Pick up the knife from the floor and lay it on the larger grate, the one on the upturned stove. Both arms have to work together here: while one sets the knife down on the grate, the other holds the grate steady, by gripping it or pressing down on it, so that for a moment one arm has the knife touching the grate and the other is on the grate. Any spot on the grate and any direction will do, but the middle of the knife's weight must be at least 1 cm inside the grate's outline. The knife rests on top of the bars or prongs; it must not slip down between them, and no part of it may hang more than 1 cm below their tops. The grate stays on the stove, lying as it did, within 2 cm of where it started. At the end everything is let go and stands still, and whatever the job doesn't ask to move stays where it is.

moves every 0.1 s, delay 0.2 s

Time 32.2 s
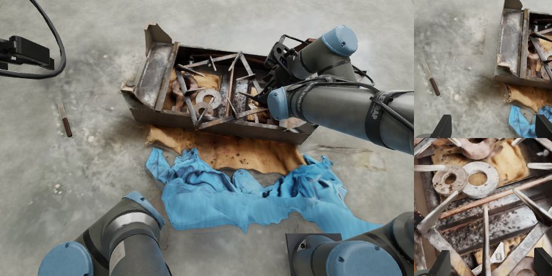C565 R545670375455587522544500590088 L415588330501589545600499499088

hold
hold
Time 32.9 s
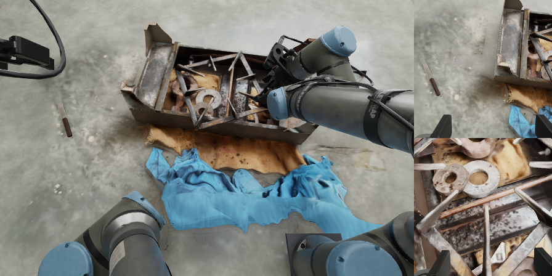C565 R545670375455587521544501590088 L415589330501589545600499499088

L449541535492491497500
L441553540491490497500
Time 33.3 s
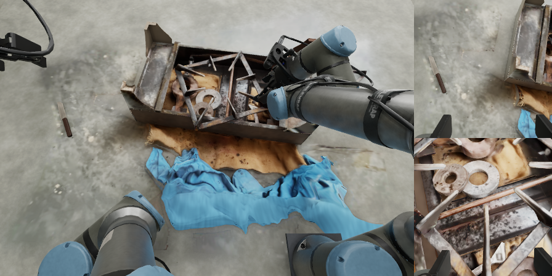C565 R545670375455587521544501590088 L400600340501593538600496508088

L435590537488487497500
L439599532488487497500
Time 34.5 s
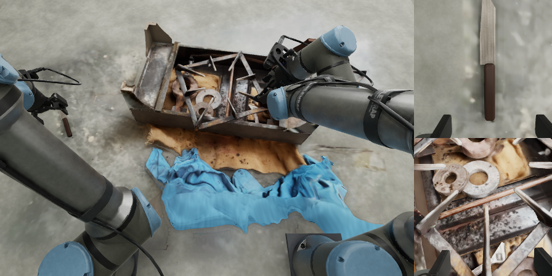C565 R545670375455587521544501590088 L354694359500600501588500547088

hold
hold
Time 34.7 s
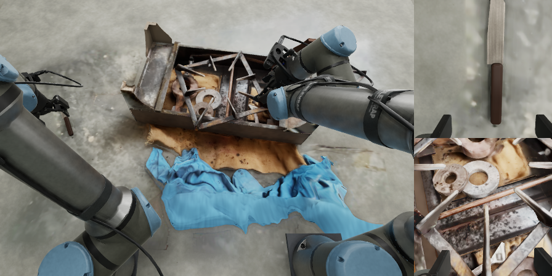C565 R545670375455587521544501590088 L353696359500600500588500548088

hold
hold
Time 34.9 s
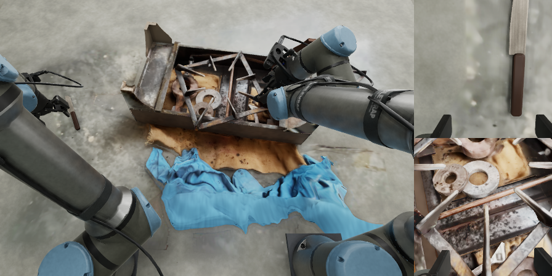C565 R545670375455587521544501590088 L353696359500600500588500548088

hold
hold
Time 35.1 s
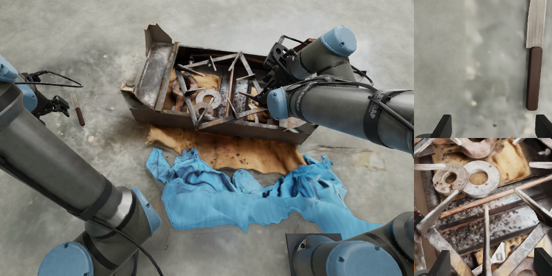C565 R545670375455587521544501590088 L353696359500600500588500548088

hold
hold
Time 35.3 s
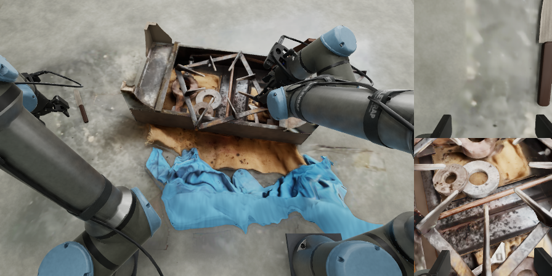C565 R545670375455587521544501590088 L353696359500600500588500548088

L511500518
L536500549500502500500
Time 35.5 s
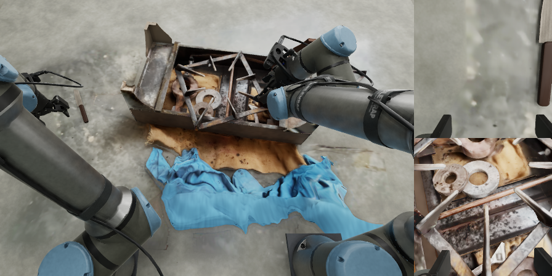C565 R545670375455587521544501590088 L353696359500600500588500548088

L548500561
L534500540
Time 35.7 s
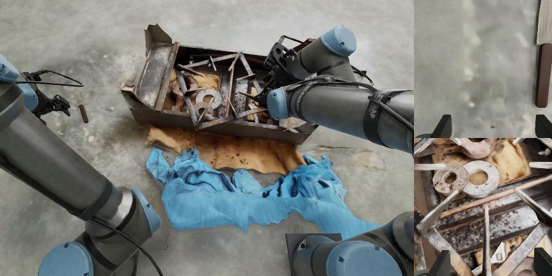C565 R545670375455587521544501590088 L355696362500600500588500548088

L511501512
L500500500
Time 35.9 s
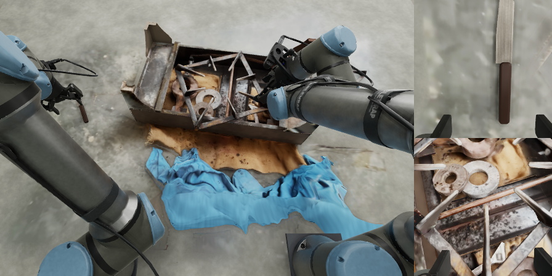C565 R545670375455587521544501590088 L364696374500600500588500547088

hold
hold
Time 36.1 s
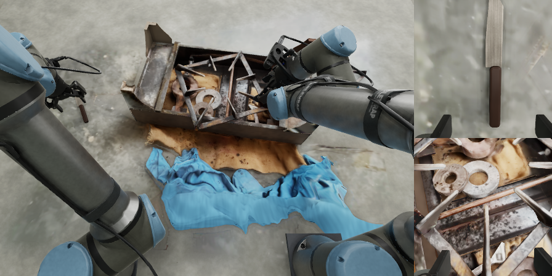C565 R545670375455587521544501590088 L365696375500600500588500547088

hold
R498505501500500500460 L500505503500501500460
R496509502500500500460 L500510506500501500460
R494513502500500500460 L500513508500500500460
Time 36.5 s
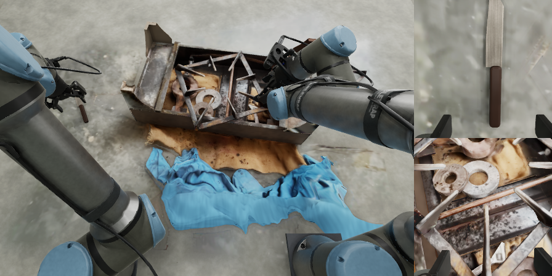C565 R545670375455587521544501590087 L365696375500600500588500547088

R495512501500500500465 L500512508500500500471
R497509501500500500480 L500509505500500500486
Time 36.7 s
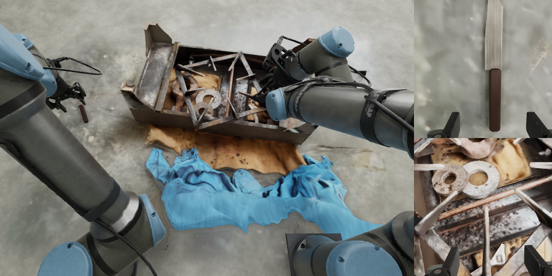C565 R544671375455587521544500590071 L365698376500600500589500546073

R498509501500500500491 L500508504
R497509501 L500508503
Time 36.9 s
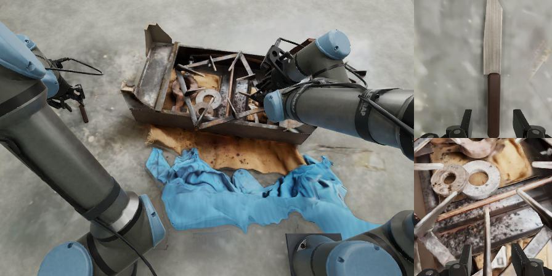C565 R543673376455586522544500590041 L365700377500600500589500546046

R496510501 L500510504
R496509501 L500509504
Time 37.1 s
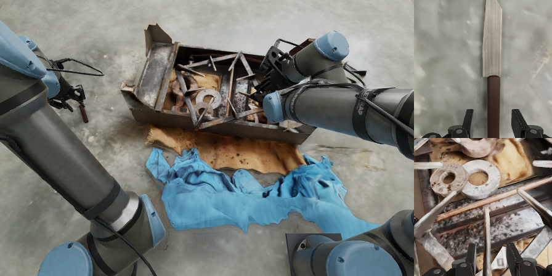C565 R543675376455586522543500590036 L365702378500600500589500546044

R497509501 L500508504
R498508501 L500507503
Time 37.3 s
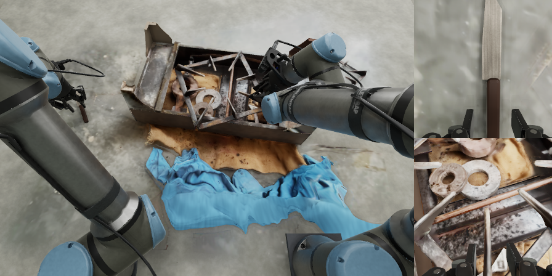C565 R542676376455586522543500590036 L365703378500600500589500546044

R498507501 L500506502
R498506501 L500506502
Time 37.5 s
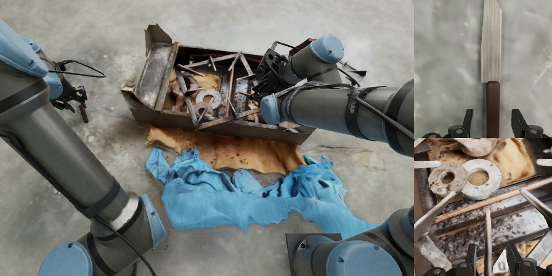C565 R541677377455586522543500590036 L365705379500600500589500546044

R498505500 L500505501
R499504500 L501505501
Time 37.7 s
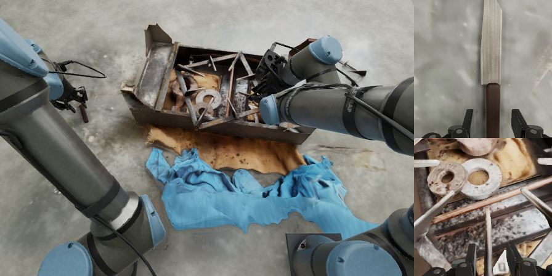C565 R541678377455586522543500590036 L365706379500600500589500546044

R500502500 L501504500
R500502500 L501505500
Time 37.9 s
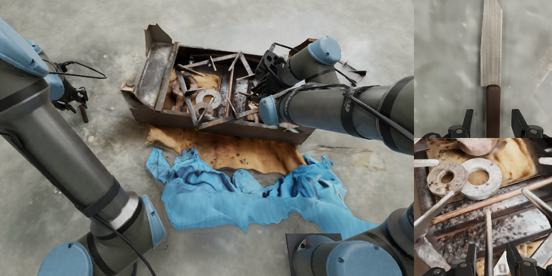C565 R541679377455586522543500590036 L365707380500600500589500546044

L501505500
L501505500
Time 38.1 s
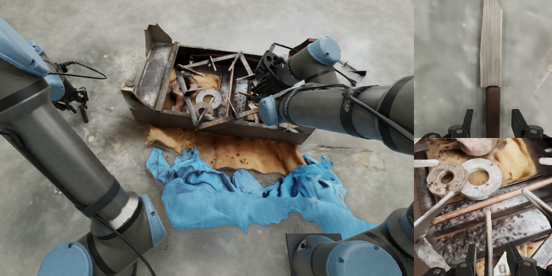C565 R541679377455586522543500590036 L365707380500600500589500546044

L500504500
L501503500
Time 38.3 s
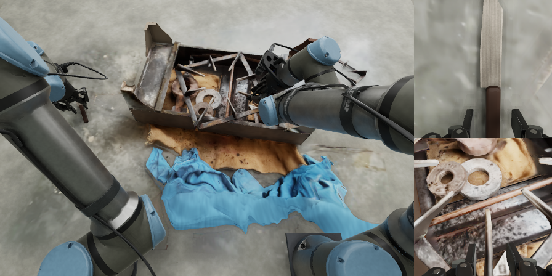C565 R541679377455586522543500590036 L365708380500600500589500546044

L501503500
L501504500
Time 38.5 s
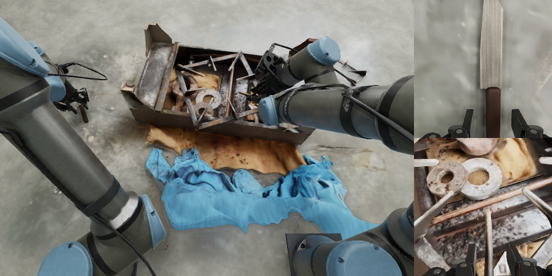C565 R541679377455586522544500590036 L365709380500600500589500546044

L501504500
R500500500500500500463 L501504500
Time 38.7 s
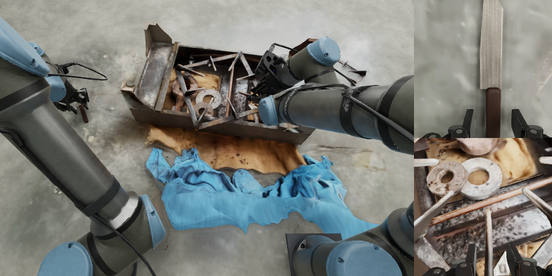C565 R541679377455587522544500590036 L365709380500600500589500546044

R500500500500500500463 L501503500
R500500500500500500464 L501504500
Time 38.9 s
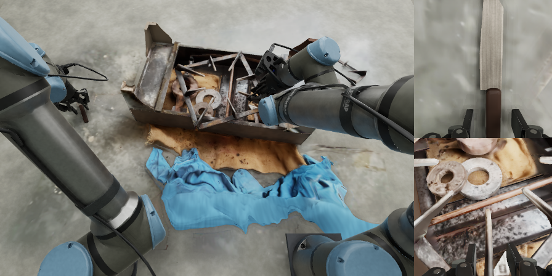C565 R541679377455587522544500590036 L365710380500600500589500546044

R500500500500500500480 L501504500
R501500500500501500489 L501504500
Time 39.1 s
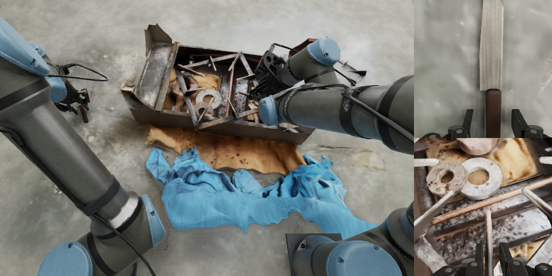C565 R541679377455587522543500590016 L365710380500600500589500546044

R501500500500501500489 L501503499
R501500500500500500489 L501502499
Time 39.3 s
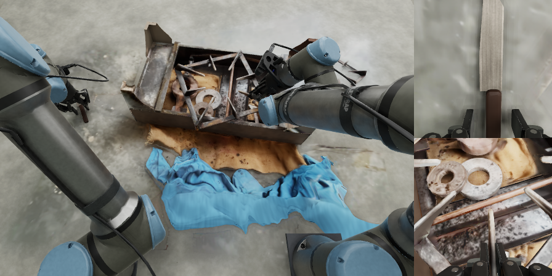C565 R541679377455586522543500590011 L365710380500600500589500546044

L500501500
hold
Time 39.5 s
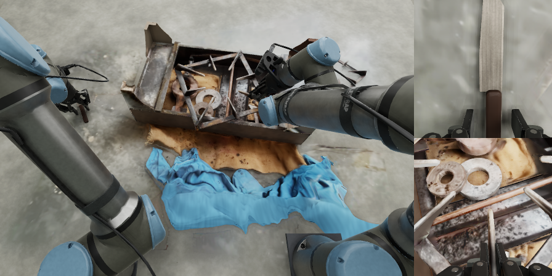C565 R541679377455586522544501590011 L365711380500600500589500546044

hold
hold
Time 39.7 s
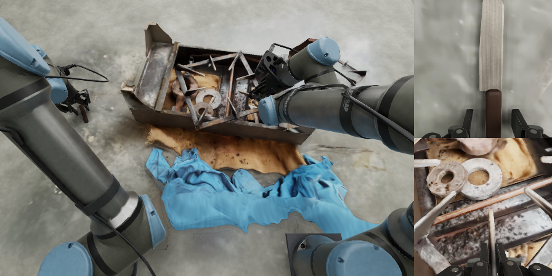C565 R541679377455586522544500590011 L365711380500600500589500546044

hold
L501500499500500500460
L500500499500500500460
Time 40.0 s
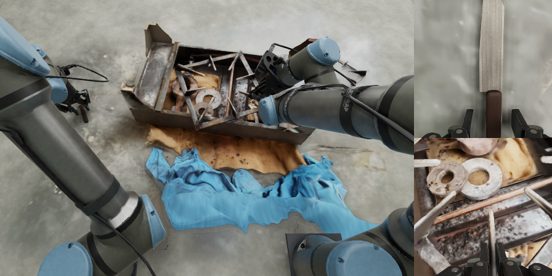C565 R541679377455586522544500590011 L365711380500600500589500546044

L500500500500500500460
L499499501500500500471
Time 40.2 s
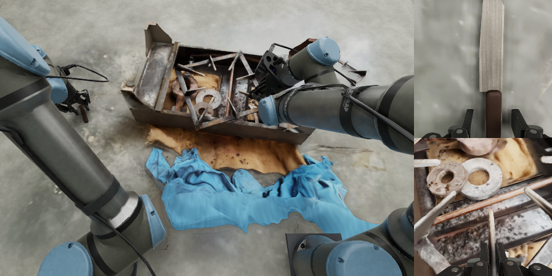C565 R541679377455586522544500590011 L365711379500600500589500546036

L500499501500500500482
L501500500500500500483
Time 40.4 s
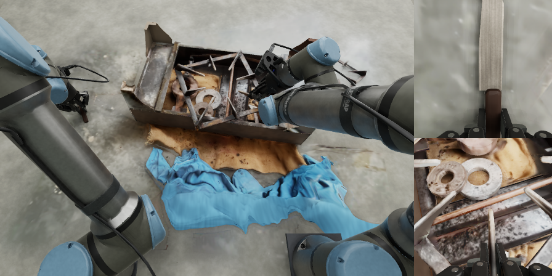C565 R541679377455586522544500590011 L365711379500600500589500546018

L500500500500500500483
hold
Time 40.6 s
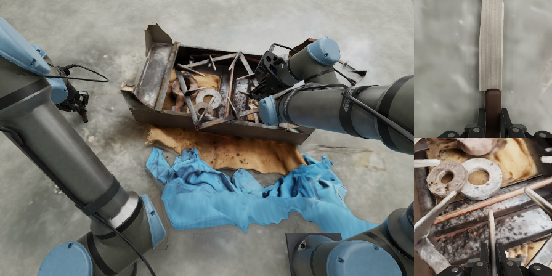C565 R541679377455586522544500590011 L365711380500600500589500546018

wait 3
L501490500
L502480500
L509460500
L516448500
